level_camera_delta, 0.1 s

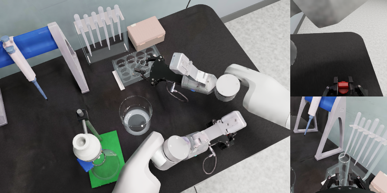R -14 634 366, -92 14 35, 31 -26 92, 17. L 256 725 195, 78 50 37, 43 0 -90, 23. Camera 765, 0 92 39, 100 0 0

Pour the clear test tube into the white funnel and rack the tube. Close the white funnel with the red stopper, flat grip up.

R500497502500500501483 L500500500500500500477
